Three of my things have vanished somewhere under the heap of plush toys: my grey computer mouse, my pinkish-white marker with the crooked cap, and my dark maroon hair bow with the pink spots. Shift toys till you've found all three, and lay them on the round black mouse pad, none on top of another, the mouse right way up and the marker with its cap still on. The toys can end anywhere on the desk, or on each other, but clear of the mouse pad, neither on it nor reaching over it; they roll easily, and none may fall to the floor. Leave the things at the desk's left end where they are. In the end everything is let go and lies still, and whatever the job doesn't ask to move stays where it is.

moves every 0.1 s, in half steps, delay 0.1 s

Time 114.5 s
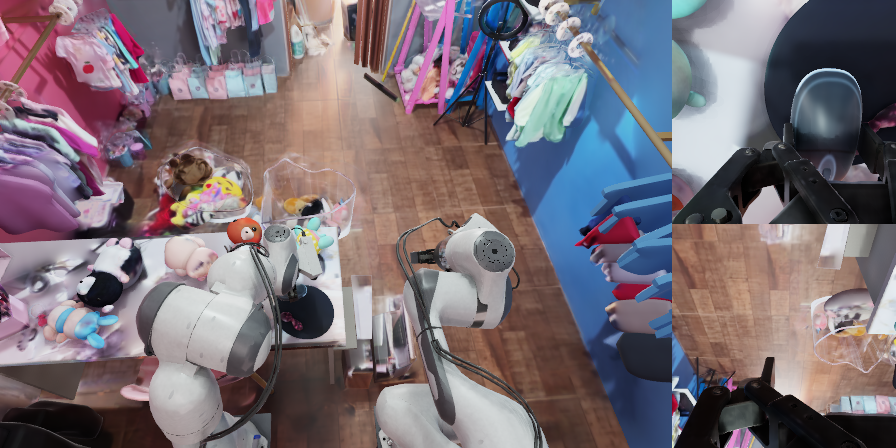C556 R559718370497588548400500494088e550677220 L460803386500600499527499404052e444657304

L513548516
L504536515
L499532513
L497528512
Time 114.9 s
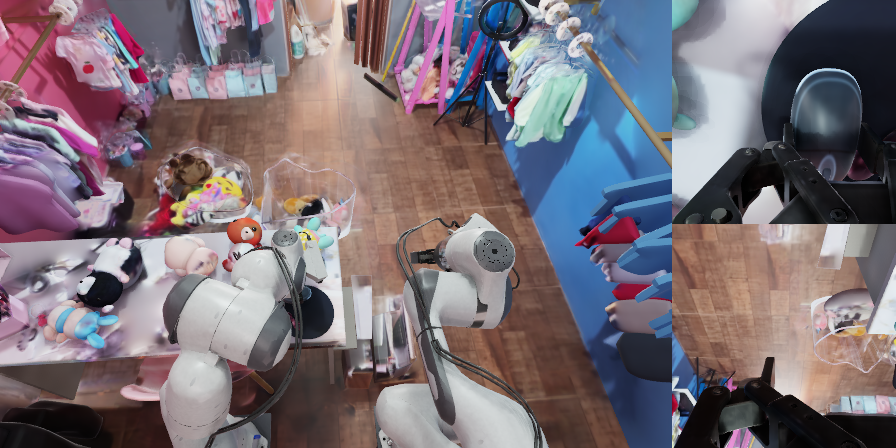C556 R559718370497588548400500494088e550677220 L463809386499600498527498404052e451661308

L495524511
L493518510
L494516508
L496514509
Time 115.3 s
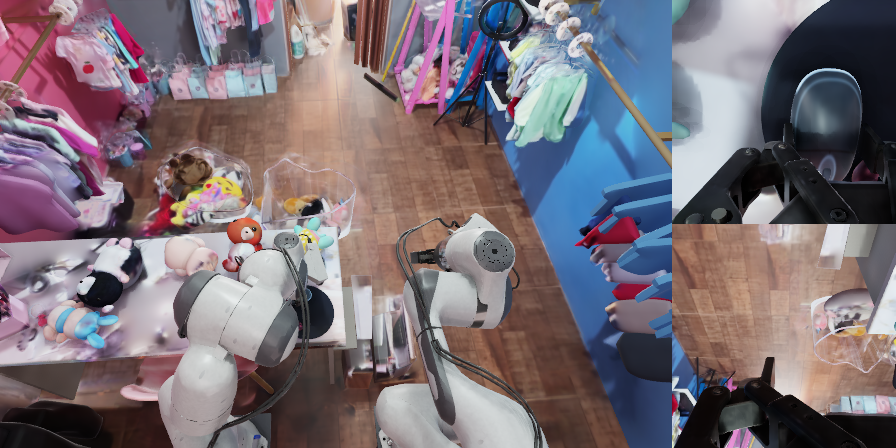C556 R559718370497588548400500494088e550677220 L463814387499600498527498404052e454663310

L496516509
L496514509
L496510509
L496506509
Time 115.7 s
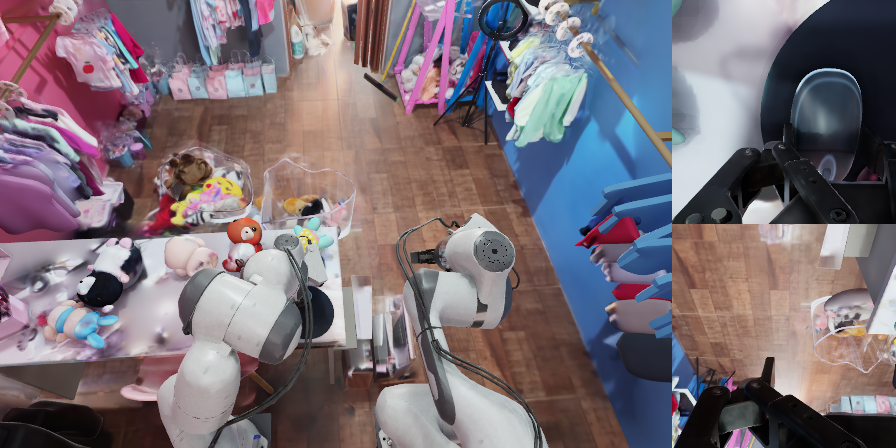C556 R559718370497588548400500494088e550677220 L463816387499600498527498404052e455665312

L497502507
L497500507504500500517
L497498507504500500517
L497498507505500498517
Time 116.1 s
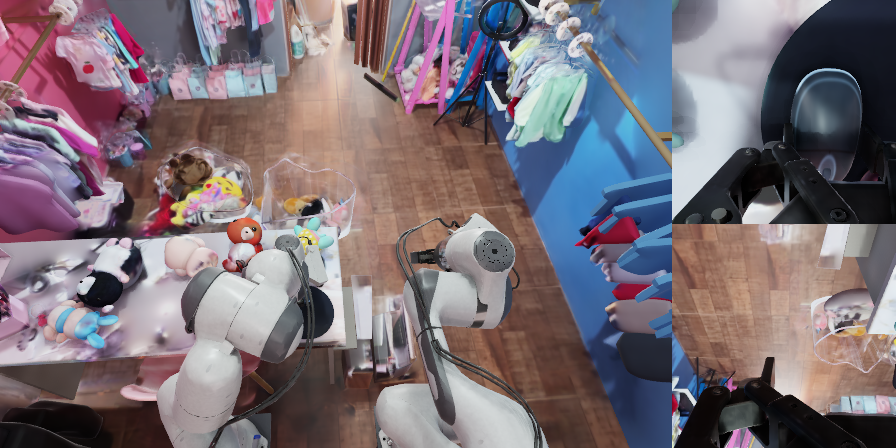C556 R559718370497588548400500494088e550677220 L463817387499600498527499404055e456665312

L495496507503498499510
L495498502
L496498500
hold
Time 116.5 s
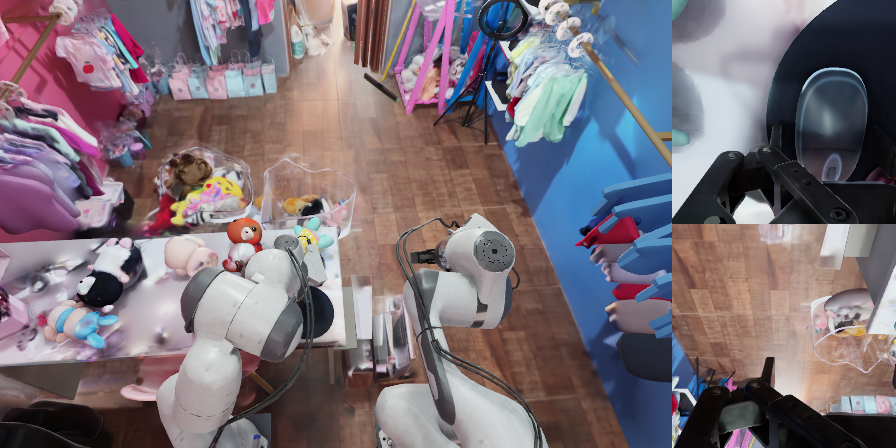C556 R559718370497588548400500494088e550677220 L462817388499600499528500404069e455665313

hold
L502498496
L502498496
hold
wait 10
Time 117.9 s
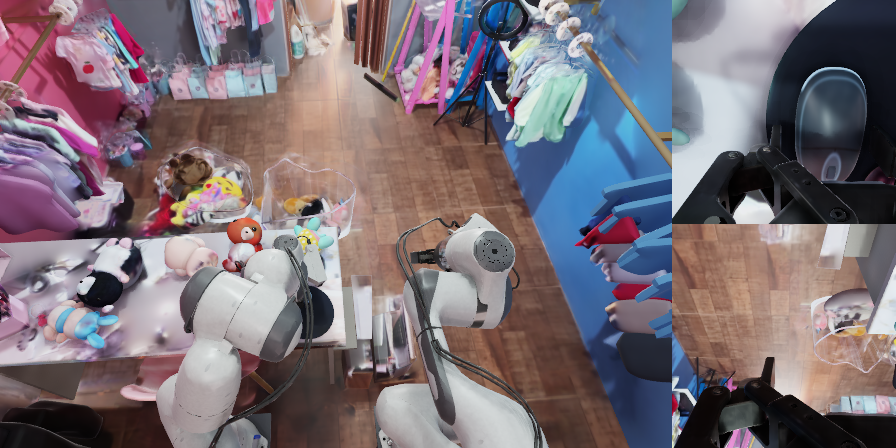C556 R559718370497588548400500494088e550677220 L462817388499600499528500404069e455665313

hold
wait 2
L497480501
L497462501
L491436501500502500500
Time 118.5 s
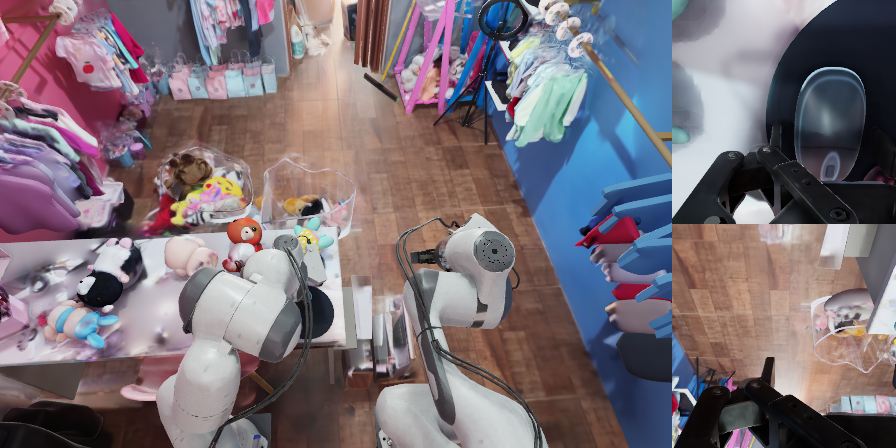C556 R559718370497588548400500494088e550677220 L462816388499600500528500404069e454664312

L487416494499504497500
L477406488499516497500
L469404482497528497500
L457408479497534497500
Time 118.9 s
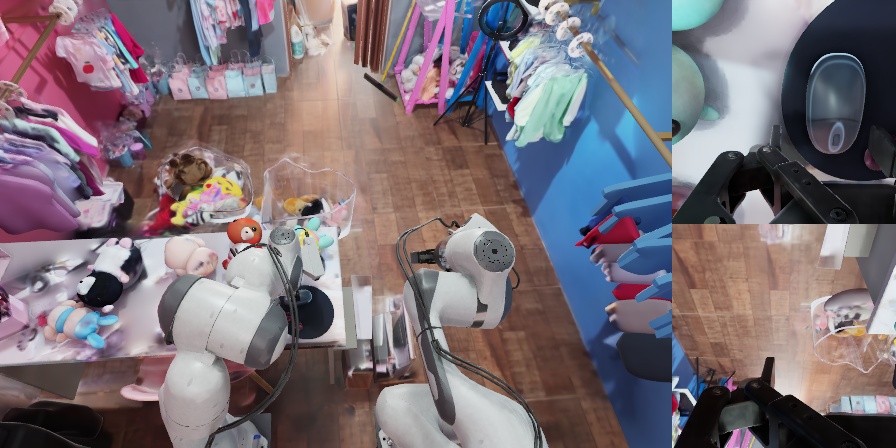C556 R559718370497588548400500494088e550677220 L459805390498600502523503403069e448659306

L450412479497538497500
L444418478497542497506
L442422477497544497506
L437428479497546497506
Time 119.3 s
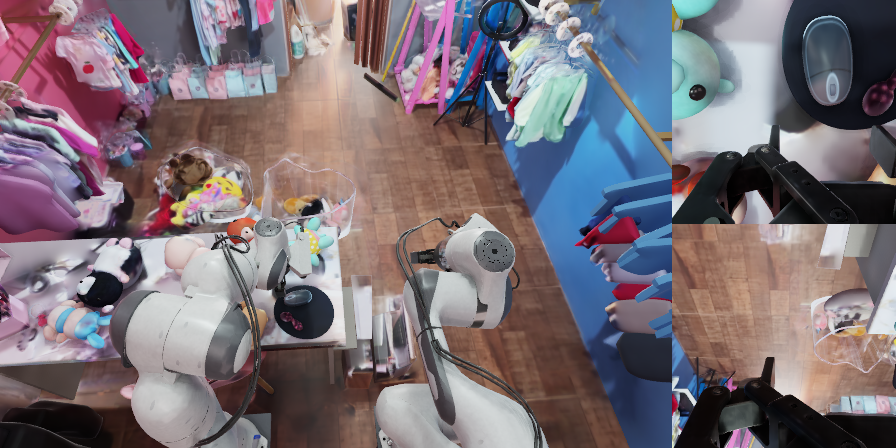C556 R559718370497588548400500494088e550677220 L452793389498600503506504400073e434653299

L430432481497546497500
L420442483497548497500
L413452484497550497500
L409466485497550497500
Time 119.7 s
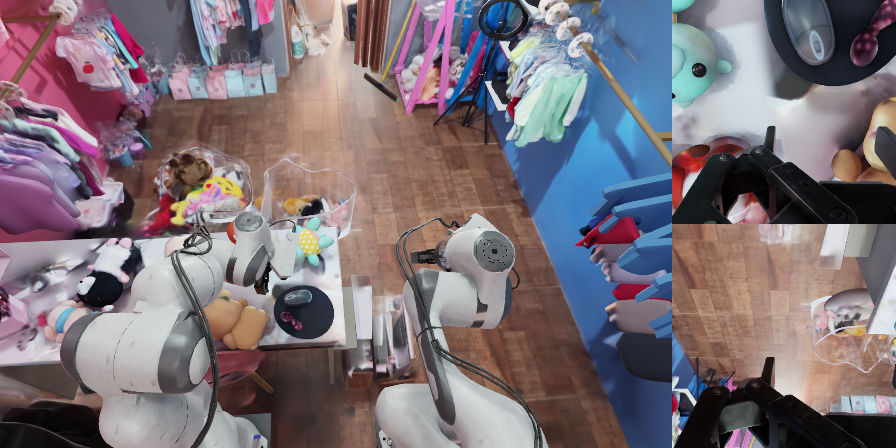C556 R559718370497588548400500494088e550677220 L441784388499600504484504401077e420651291

L404478485499548497500
L403490487499548497505
L403498487498546499505
L403506487498546499506
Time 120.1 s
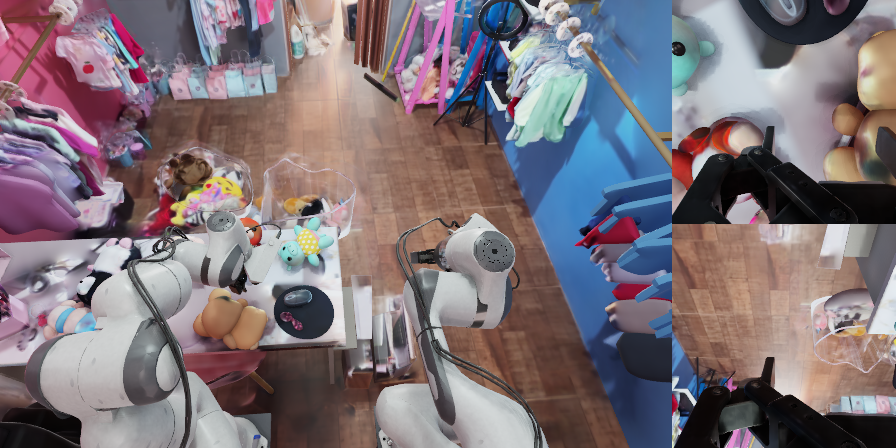C556 R559718370497588548400500494088e550677220 L427781387501600505462505408080e410651286

L403510488498546499500
L403518493500548500500e493502501
L404524496500548500500e504500511
L432520501502534501500
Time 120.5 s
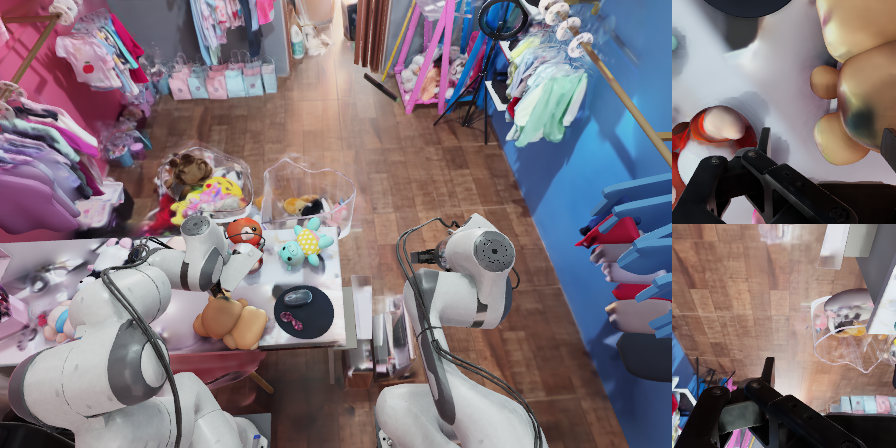C556 R559718370497588548400500494088e550677220 L414783384502600505443505418084e406651284

L439526504502530501500
L445530507501526503500
L443534506499526502500
L455528509498520504500
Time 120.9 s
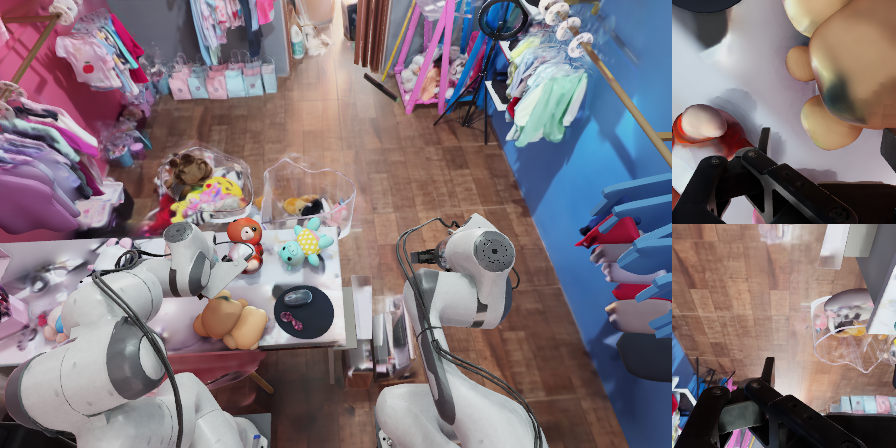C556 R559718370497588548400500494088e550677220 L406786383505600506431507428084e405652284

L464528513500516504500
L471526516499512506500
L474526515499510506500
L472524514499508506500
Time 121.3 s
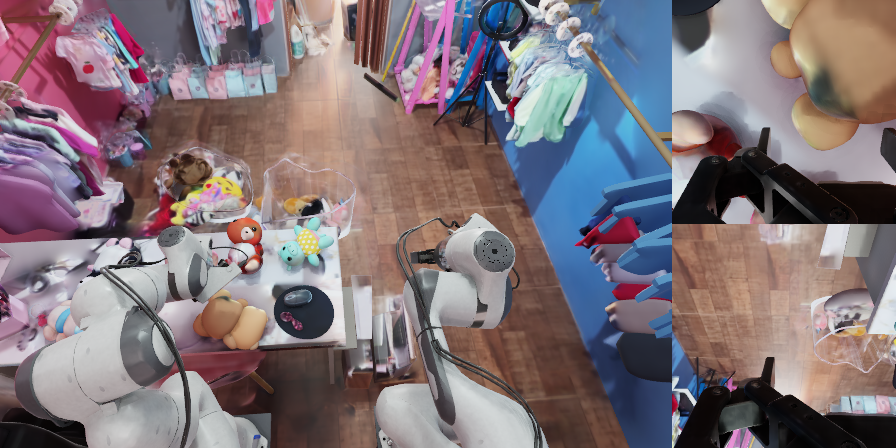C556 R559718370497588548400500494088e550677220 L402791383507600505426508433084e409652289

L469520515501508507500
L469518515501508509500
L469516515501508509500
L469514515501508509500
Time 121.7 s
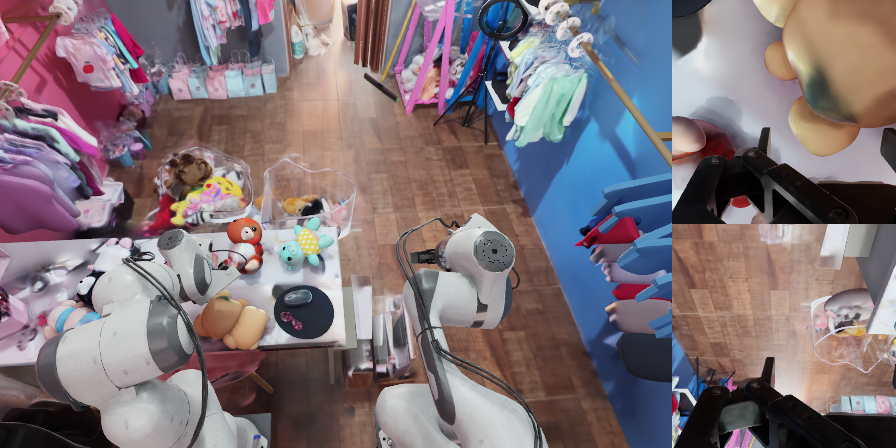C556 R559718370497588548400500494088e550677220 L402794382508600505425509434084e415652294

L471508518501506509500
L474502519502506510500
L478496521502504510500
L482492523501504507500
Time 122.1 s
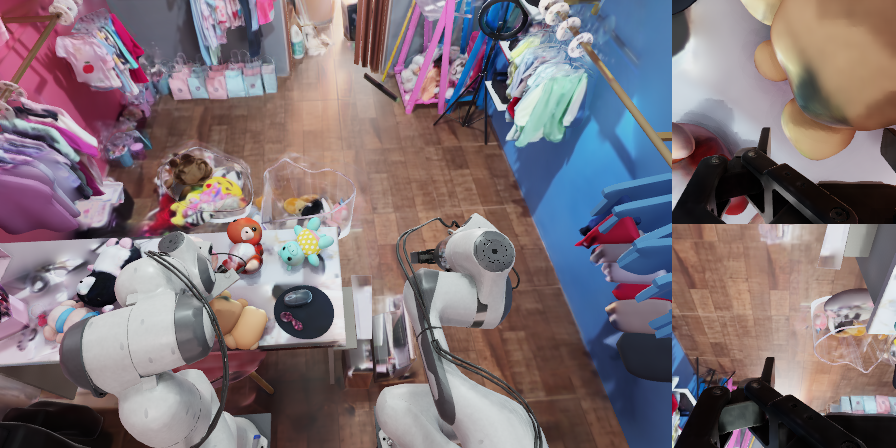C556 R559718370497588548400500494088e550677220 L400796382505600504424507435084e421652297

L484492521502504505500
L486490522
L488492519
L493496512
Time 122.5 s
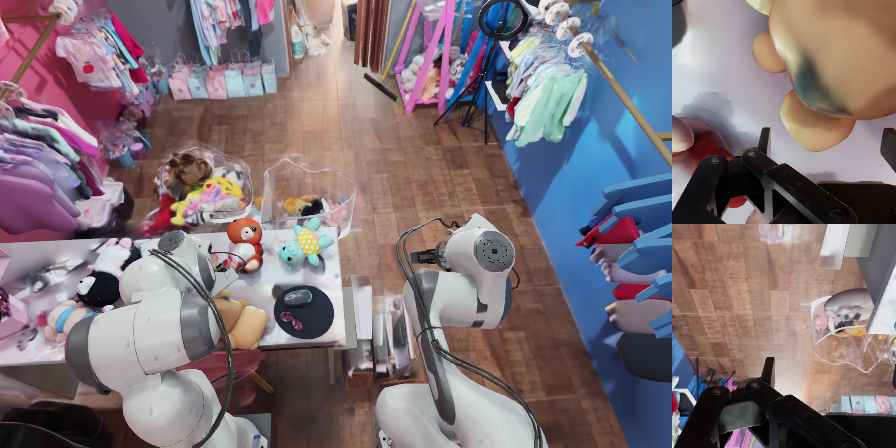C556 R559718370497588548400500494088e550677220 L398795384504600506423507436084e423652298

L498498504
L501500498
L502500496
L502500496
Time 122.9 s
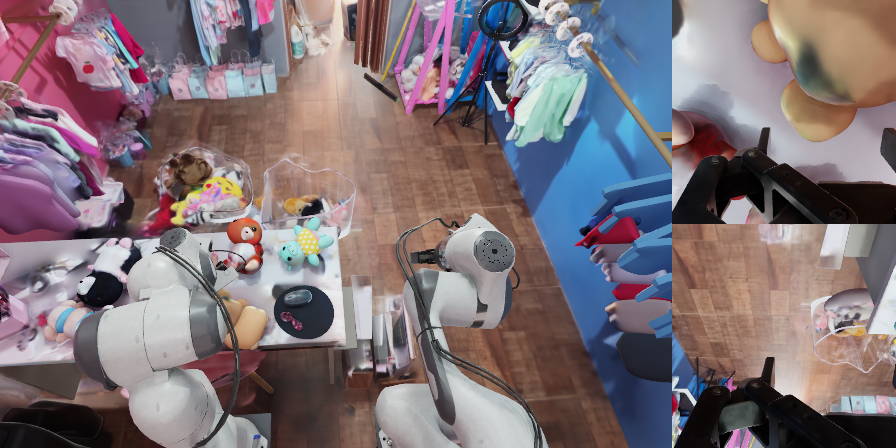C556 R559718370497588548400500494088e550677220 L398795385502600506422505437084e425653299

hold
hold
hold
hold
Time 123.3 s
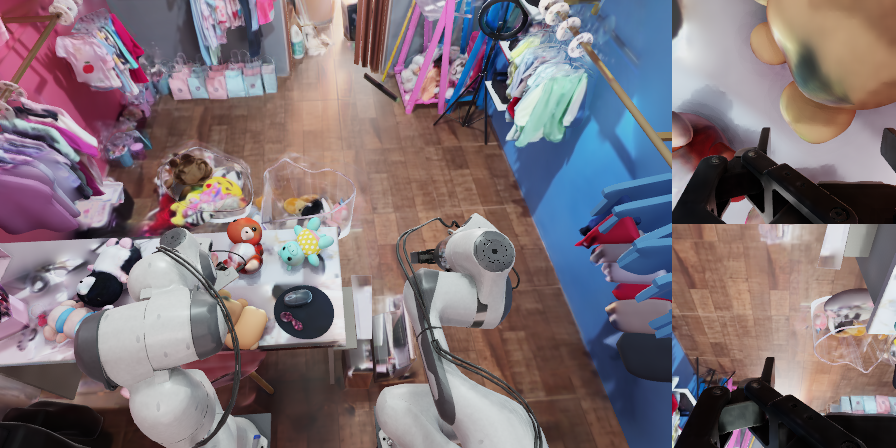C556 R559718370497588548400500494088e550677220 L398795384503600505423505437084e425653299

hold
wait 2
L504516502
L504534502
L500560500498502499500
